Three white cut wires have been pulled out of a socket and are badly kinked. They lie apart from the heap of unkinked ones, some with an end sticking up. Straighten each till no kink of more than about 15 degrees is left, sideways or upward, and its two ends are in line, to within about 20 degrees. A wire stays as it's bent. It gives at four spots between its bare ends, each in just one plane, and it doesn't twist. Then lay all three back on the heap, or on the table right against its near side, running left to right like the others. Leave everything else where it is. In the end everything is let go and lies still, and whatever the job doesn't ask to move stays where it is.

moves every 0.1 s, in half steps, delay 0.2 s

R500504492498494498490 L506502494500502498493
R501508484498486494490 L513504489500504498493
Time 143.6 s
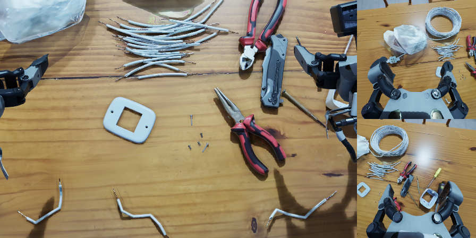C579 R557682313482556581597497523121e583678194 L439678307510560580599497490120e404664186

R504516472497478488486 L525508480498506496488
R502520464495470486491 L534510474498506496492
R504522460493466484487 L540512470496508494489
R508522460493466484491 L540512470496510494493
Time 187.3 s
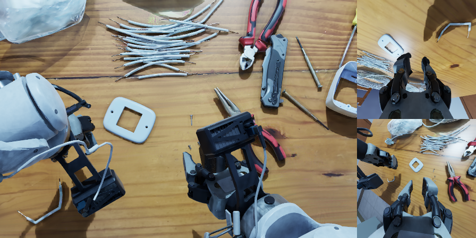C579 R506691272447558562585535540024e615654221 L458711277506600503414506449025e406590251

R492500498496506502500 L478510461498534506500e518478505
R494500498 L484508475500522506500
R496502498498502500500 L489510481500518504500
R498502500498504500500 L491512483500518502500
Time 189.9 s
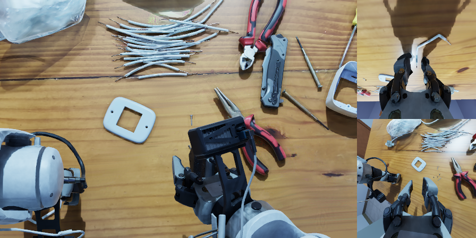C579 R502691270450560562586539532024e606666209 L450725261499600502400499500022e413593256

L500500502500500500491
hold
hold
hold
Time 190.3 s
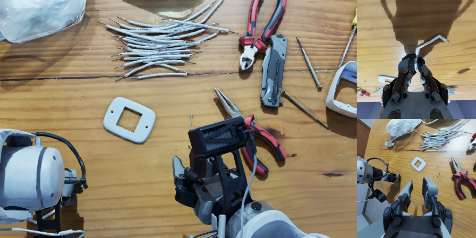C579 R502691270450560562586539532024e605667206 L450726261499600501400499500002e413594256

L504486504500492498499
R500500502 L507474508498484498499
R498502502 L515462513496474496499
R498502502e482514471 L519458517494468496499
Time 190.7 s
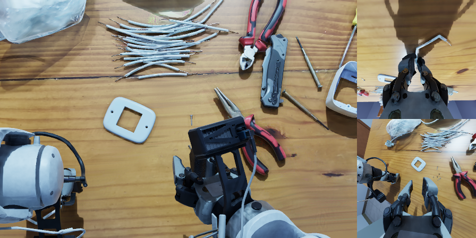C579 R502691270450560562586539532024e605668205 L450725261499600501400499496002e412593255

R498504502e478516465 L519470517494464496499
R500506500 L519482517494462494499
R500506502 L515492515492462494499
R500504504 L513494513492462496499
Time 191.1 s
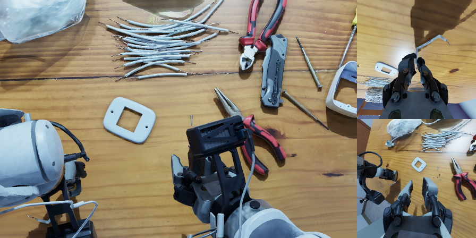C579 R501691271450560562586539532024e602669201 L454718264502600496404501473002e409591253

R498502504e480512471 L515496513494462496499
R498502504e474514464 L515496513494462496499
R500506500 L513496511492462496499
R500506502 L513494513492462494499
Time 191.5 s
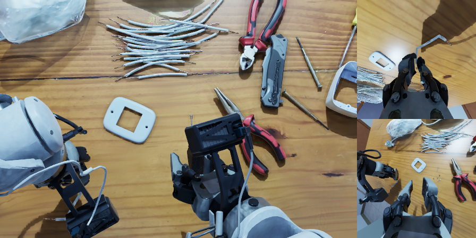C579 R501692271450560562586539533024e600671199 L457717266507599492415502447002e405594252

R498504502 L515496513492462494499
R498502502e480510475 L515496513492460496499
R498502504e476510470 L515496513492462496499
R500506502 L513494513494462494499
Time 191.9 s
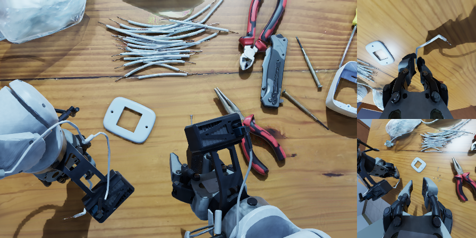C579 R501692272450560562586539532024e598672196 L460716268513598489433501425002e403596250

R500504502 L513494515494462494499
R500504502 L513494513492462496499
R498504502e481506479 L515496513492462496499
R498502502e477508477 L515496513494462496499
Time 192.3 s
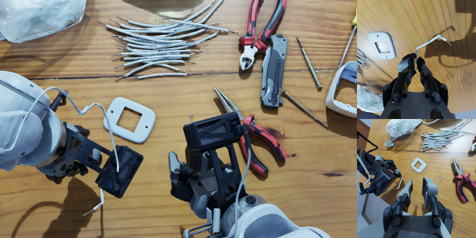C579 R500693272450560562586539532024e595673193 L463715270520597489457498410002e401598249

R500504500 L513496513494462496499
R500504502 L513494513492462494499
R498504504 L513494513492462494499
R498504504e483504487 L513494513492462496499
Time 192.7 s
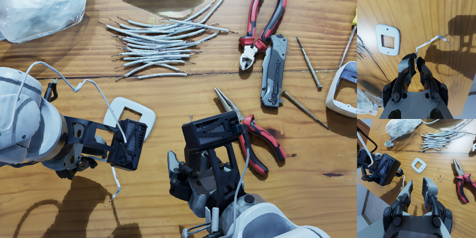C579 R500693272450560562586539532024e593674190 L465715272525596490480495402002e400599249

R498502504500502500500e481506485 L513496511492462496499e485520489
R500504502 L513496513492462496499e483522487
R500504502 L515494511492462494499
R500506502 L517494511494462494499
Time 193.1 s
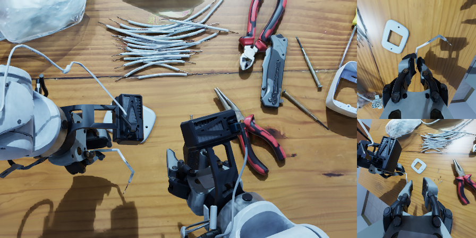C579 R500694273450560563587539532024e590675189 L468714275531595492507490401002e398601248

R498504502 L515494509492462494499
R498502502 L516494507492462494499
R498502504e487504491 L513494511492462496499
R498502504e485504489 L514496507492468496499
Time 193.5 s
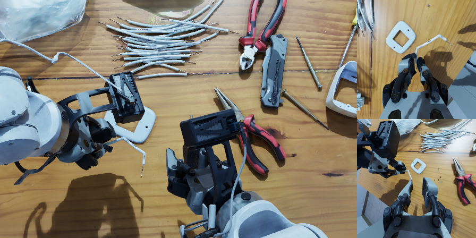C579 R499694273451560563587539531024e589675188 L471713278537593498537483409002e396604246

R500504502 L510496505496478496499
L510496505496478496499e491516491
R500504500 L512494507494474496499
R498504502 L512496505494478496499
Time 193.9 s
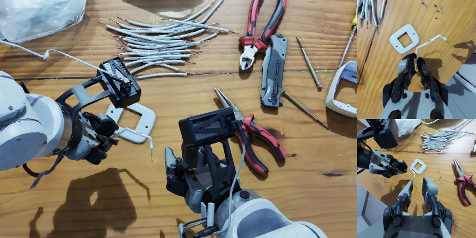C579 R499694274450560563587539531024e588675187 L473712279539592502555479419002e395606245

L510496505496484496499
L508496504496484498499
L506498502498490498499
L504498500
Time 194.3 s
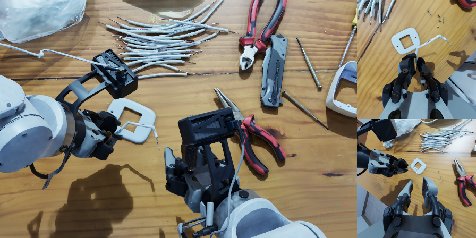C579 R499695274451560563587539531024e587675187 L475711281541591505566475429002e394608244

hold
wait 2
R494508508498500500500
R487518517496500500500
R478526525494498498500
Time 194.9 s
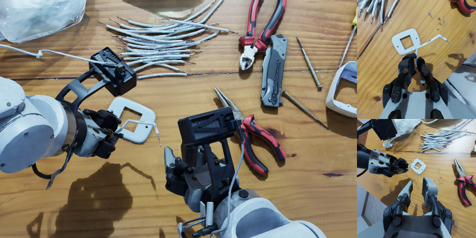C579 R499695274451560563587539531024e587676188 L475711281541591506568474431002e394608243

R476532529494498498500
R476528527
R481524521
R485518513498500500496
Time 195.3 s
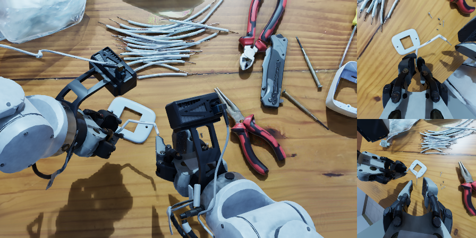C579 R495700279451563561587539530024e583678192 L475711281541591506568474431002e394608243

R487514509
R492506505500500500477
R496502502500500500479
R498500498500500500489
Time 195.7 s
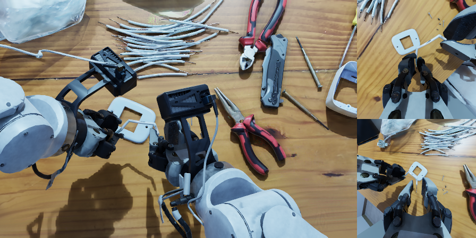C579 R492704282451563560587539530016e579679194 L475711281541591506568474431002e394608243

hold
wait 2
R502502498496494502498 L500500502504506500499
R504502498492488503498 L500500504510512499499
R508498502490478505498 L501498508516520495499
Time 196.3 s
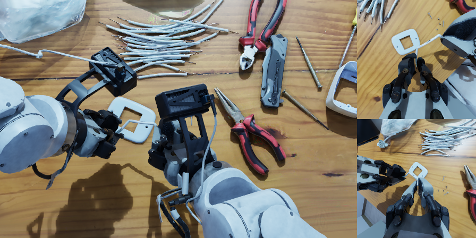C579 R492704283451563560587539530002e579679194 L476711281541591506568474431002e394608243

R510498505488472507498 L501498510520526495499
R514498507488472507498 L501498510522528495499
R514498507490470507498 L501496508522528495499
R513498509494468508498 L502496506522528495499
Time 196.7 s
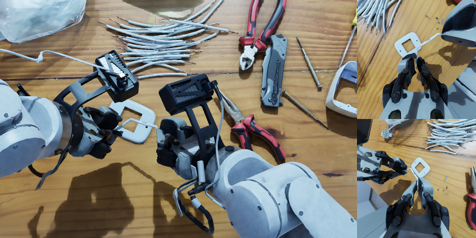C579 R493704282439566545579546541002e583678199 L475711283544589511555482419002e393608242

R513498511496468508498 L502496506522528495499
R513500509498468508498 L502496506520528495499
R513502509500468508498 L501496508520528495499e491508489
R513502509502466506498 L501496508522528495499e491510489
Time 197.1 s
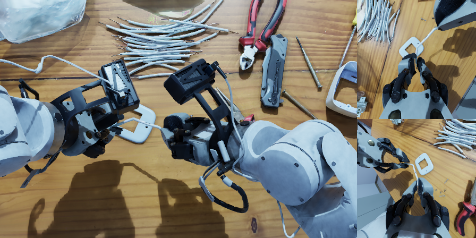C579 R495704282427563525564553556002e587676207 L475711285550585516537495407002e392607241

R513504509504466504498 L503496508520526493499
R513504511506466502498 L501496508520526495499
R513506509506466502498 L500498506520524495499
R513506509508466500498 L500496506518524495499
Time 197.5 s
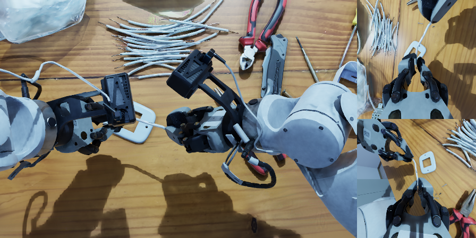C579 R496705283420559506545555571002e589674215 L476710286556581518517510402002e390608240

R514506507510466499498 L498498508518524497499
R514506507512466497498 L496498508518522497499
R514506507512468495498e510470557 L493500510518522497499
R512506507510474495498e517468551 L491502509514516499499
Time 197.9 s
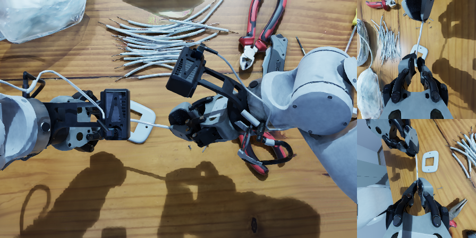C579 R498705284419558489525550583002e589671225 L477709287563576518499524403002e390608240

R514506507508480493498 L491504509512512501499
R512508505504490494498 L490506507506506502499
R510508505 L490506507
R508508502 L488506505
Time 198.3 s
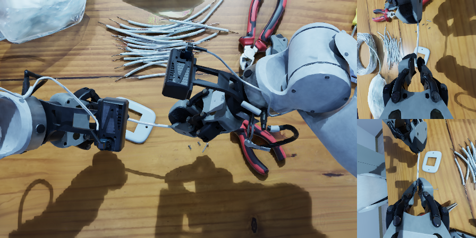C579 R498705285423561480511544589002e590666233 L477708288567572517489533406002e390608240

R508506502 L488506505e494506494
R508506500 L488506505
R510506501 L490506505
R510506501 L488506505
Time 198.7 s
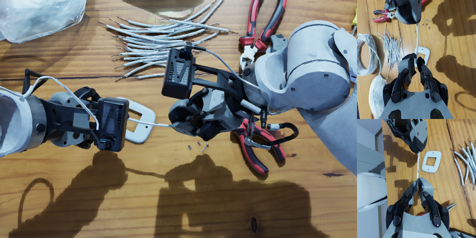C579 R498705285423561479510544589002e590666233 L477708288567572517488533406002e390609240

R508506500 L488506505
R508506500500502498498 L488506507
R508506500 L488506507
R508506500500506498498 L489504509
R508506500500508500498e526490496 L489504511
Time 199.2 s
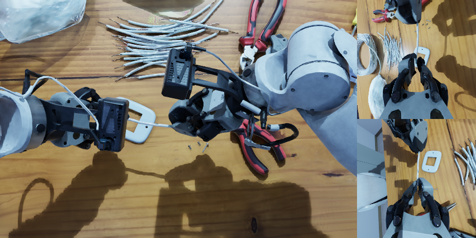C579 R498705285423561479511544589002e590666233 L477708288567572516488533406002e390609240

R508506499500506500498e528488500 L489504509
R510506497500504498498 L492504507
R510506499 L489504509
R508508499 L489504509
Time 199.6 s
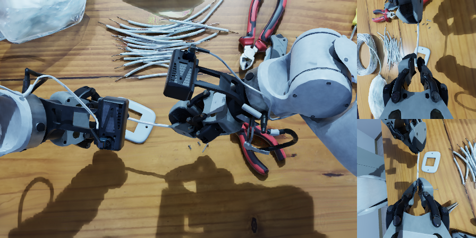C579 R498705284422560483514544589002e593665232 L477708288567572516488533406002e390609240

R508506500 L489504509
R508506500 L489504509
R508506500 L489504509
R510506501 L489504509
R510506501 L489504509
R508506500 L489504509
R506506502500500496521 L489504509
R502506502500500496521 L489504509
R516492505500500498518 L488502507
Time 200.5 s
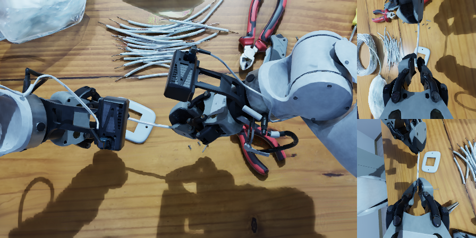C579 R498705284422560483514544589002e593665232 L477708288567572516488532406002e390609240

R528478508500500500506 L490500501
R547464511 L491502509498496500499
R558458510 L495506518496492502499
R554464507e550466501 L499506518496494502499
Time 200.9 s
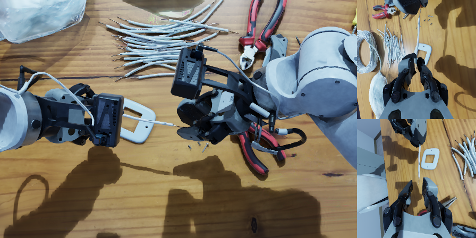C579 R502703285423561483515544588024e596663232 L475709290566573518489533406002e390609240

R554470501e552462499 L512512535492486503499
R558472496 L523520554486476505499
R538482496 L522512537492486501499
R516492499 L520514537492488501499
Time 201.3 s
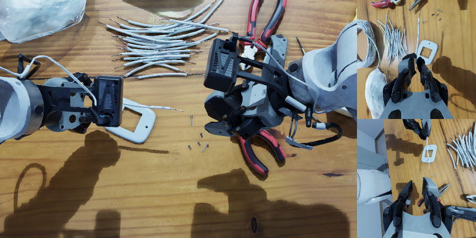C579 R511697285422561483515544589025e604658232 L474710295563575520496529404002e392610241

R506496496 L519522545488480505499
R508496499e514484503 L525518544490484503499
R504498500e514484505 L518520531494490502499
L508524525496494502499e521528509
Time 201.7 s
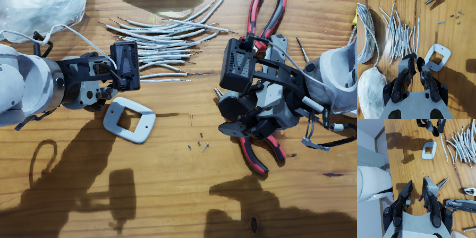C579 R517695285423561483515544589025e608656230 L478714305557579522510520403002e399614247

L509524521496496502499e520528507
L509520517498496500499
L509514513498496500499
L507512508
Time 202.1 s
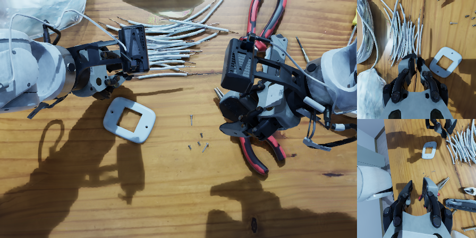C579 R517695285423561483515543589025e610654231 L479718310555581522514517403002e404618250

L506510506
Re508490504 L504512504
Re508488504 L504512504
L506514504
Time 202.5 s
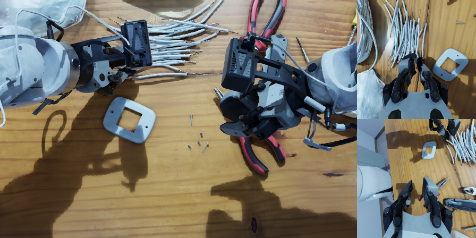C579 R517695285422561483515543589025e610654231 L480721312554581523516517403002e406620251

L506510500
L504504498
L504500496
L504500496
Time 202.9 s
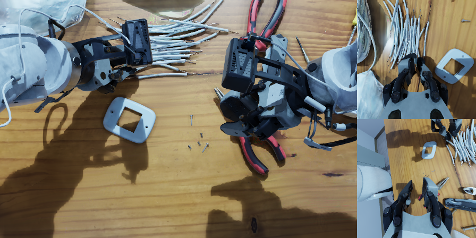C579 R517695285423561483515543589025e610653232 L480723313554581523516517403002e407621251

L504500498
L504500498
L504500498
hold
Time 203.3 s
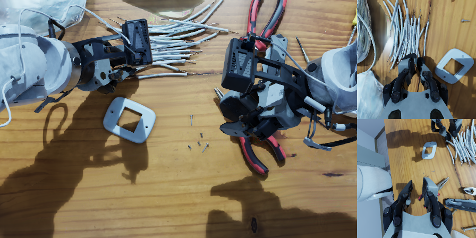C579 R517695285423561483515543589025e610652232 L480723313554581523516517403002e408621251

hold
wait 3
L500500500500500500514
L500502500500500500512
L500486500500500500514
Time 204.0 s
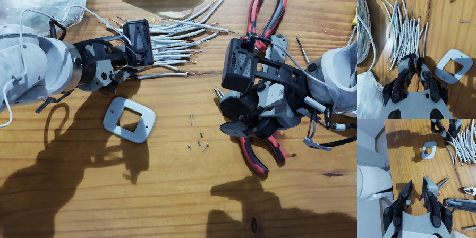C579 R517695285423561483515543589025e611652232 L480723313555581523516517403003e408621251

L498468500500500500507
L486444497500500498507
L476432495
L457432487502498500505
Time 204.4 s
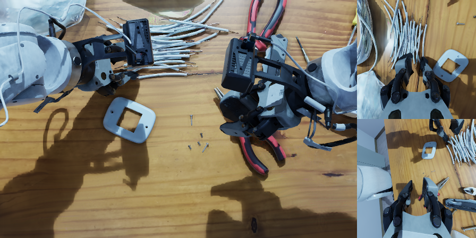C579 R517695285423561483515543589025e611652232 L480719312555581522515516402018e405619250

L445436481
L437444478
L437448478
L449458483e455484455
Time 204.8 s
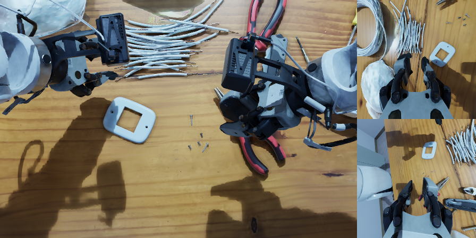C579 R517695285423561483515543589025e611652232 L471707309555580523516517403023e396611245

L461468488e466492462
L482482493
L494492498
hold
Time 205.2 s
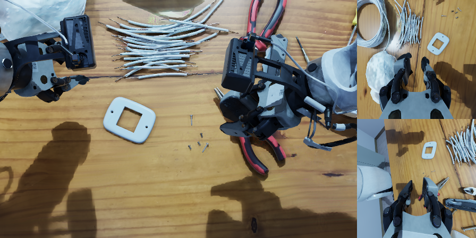C579 R517695285423561483515543589025e611652232 L462700306555581523516517403024e388607237

hold
hold
hold
hold
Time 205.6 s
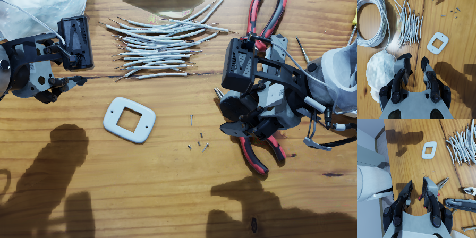C579 R517695285423561483515543589025e611652232 L462699306555581523516517403024e387607237

hold
hold
hold
hold
